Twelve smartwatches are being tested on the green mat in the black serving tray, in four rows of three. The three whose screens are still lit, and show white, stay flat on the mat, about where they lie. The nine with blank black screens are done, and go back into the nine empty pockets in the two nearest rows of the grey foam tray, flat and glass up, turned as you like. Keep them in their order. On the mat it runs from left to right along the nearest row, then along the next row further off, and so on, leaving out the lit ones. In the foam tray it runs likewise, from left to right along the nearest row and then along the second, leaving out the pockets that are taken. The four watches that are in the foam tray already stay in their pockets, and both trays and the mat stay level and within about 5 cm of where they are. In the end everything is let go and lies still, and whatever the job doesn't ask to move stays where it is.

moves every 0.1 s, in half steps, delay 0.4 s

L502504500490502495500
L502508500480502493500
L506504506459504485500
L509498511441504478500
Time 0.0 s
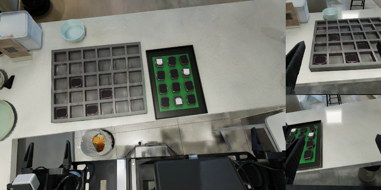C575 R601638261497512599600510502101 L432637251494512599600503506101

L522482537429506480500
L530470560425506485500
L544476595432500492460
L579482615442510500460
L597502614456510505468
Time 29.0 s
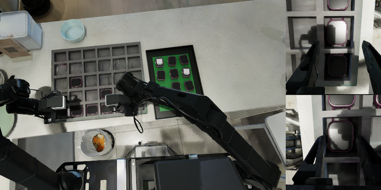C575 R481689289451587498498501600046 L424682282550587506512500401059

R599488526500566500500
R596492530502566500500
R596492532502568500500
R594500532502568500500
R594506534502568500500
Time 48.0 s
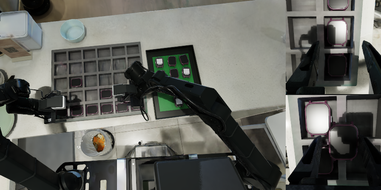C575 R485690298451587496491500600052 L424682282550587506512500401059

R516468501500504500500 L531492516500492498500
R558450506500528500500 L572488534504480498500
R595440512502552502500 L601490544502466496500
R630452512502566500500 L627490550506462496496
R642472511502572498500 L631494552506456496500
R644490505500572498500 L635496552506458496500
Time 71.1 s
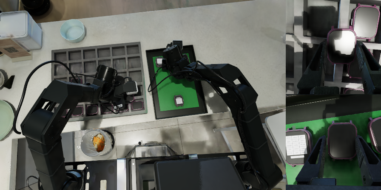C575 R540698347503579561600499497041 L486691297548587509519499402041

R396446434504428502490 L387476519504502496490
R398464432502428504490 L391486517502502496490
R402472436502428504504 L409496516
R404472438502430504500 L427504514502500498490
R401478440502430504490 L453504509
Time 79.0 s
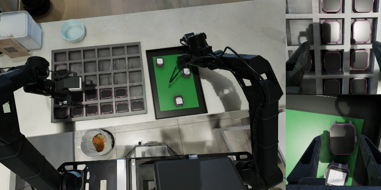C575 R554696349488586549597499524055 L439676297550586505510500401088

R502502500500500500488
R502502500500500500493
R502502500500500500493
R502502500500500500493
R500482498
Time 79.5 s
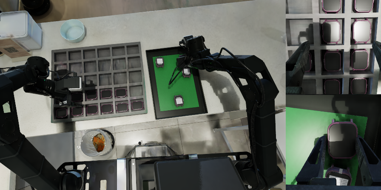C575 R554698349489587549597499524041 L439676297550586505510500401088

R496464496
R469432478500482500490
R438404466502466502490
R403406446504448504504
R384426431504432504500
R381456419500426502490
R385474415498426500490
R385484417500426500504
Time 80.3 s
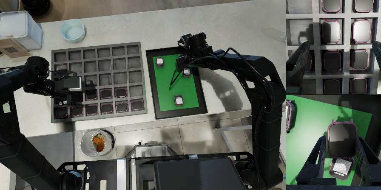C575 R545685343479587545590499543041 L439676297550586505510500401088

R383490421500426502500
R387502421500428502490
R390508423500430500490
R408512434500442500504
R421512447500452502500
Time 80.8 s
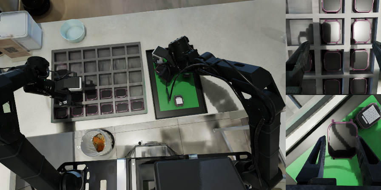C575 R517679323456587522543500590041 L439676297550586505510500401088

R446510463500468502490
R461508476500480500490
R477502485500488500504
R483496491500494502500
R490494493500496502490
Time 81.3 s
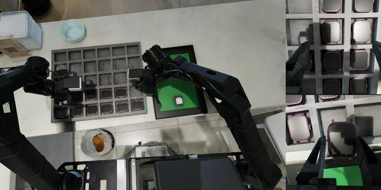C575 R497684309451587499498500600041 L439676297550586505510500401088

R492494494
R494494492500498500504
R494494494
R494494494500498500490
R494496496
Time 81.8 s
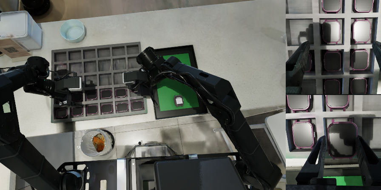C575 R495685308451587496493500600041 L439676297550586505510500401088

R496496496500500500504
R498498496
R500498498500500500490
hold
R500500500502500500504
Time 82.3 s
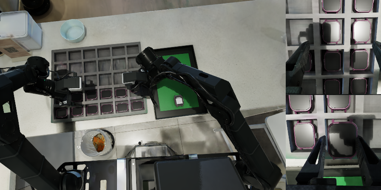C575 R494684307451587496492500600041 L439676297550586505510500401088

hold
R500498500500500500490
R500496502
R500498502500500502504
hold
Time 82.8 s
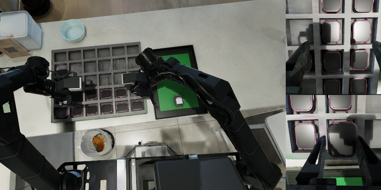C575 R494685306451587496492501600041 L439676297550586505510500401088

R502498502500500500490
R500498502
R500510504500500500504
R502524506
R502532506500500500490
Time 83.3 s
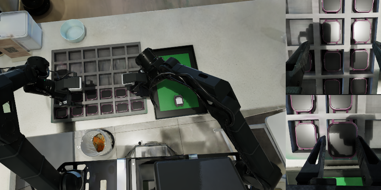C575 R494684306451587496492500600041 L439676297550586505510500401088

R504538502
R506532502498500498504
R504522502
R502514502500500500514
R502510502500500500505
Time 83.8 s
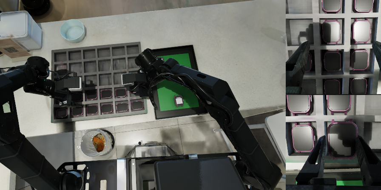C575 R494688307450587496492499600041 L439676297550586505510500401088

R504508500
R504506500
R504504502
R504504502
R504504502
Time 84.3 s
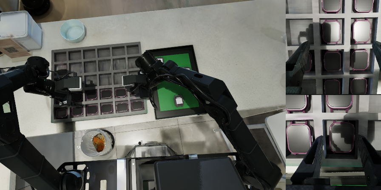C575 R494690307451587496491499600046 L439676297550586505510500401088

R502504500
hold
hold
R500490500
R502476498
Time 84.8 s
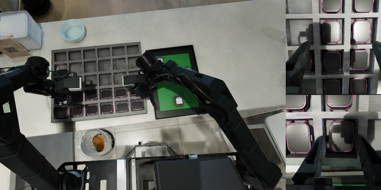C575 R494691307451587496491500600046 L439676297550586505510500401088

R506448496
R510424493
R512418495502500504540
R514428493502500504540
R519460489500502500531
R519482489500502498512
R512496493
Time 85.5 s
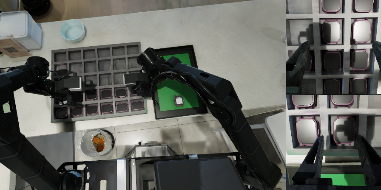C575 R496680306451587495491500600059 L439676297550586505510500401088

R506502498
hold
R502496504
R500494504
R500494504
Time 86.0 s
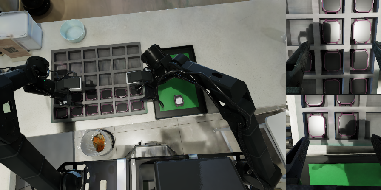C575 R499676303451587495491501600089 L439676297550586505510500401088

R502496502
hold
hold
hold
hold
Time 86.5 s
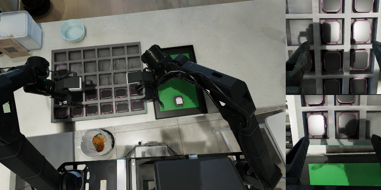C575 R500675304451587495491501600089 L439676297550586505510500401088

hold
hold
hold
hold
hold
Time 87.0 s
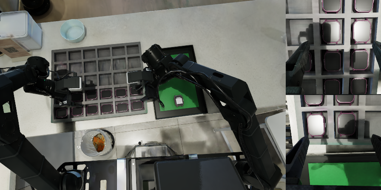C575 R500675304451587496492500600089 L439676297550586505510500401088

hold
hold
hold
hold
hold
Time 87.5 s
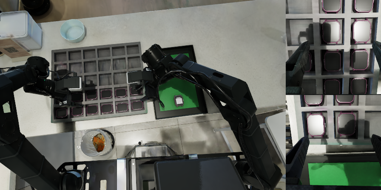C575 R500675304451587496492500600089 L439676297550586505510500401088

done
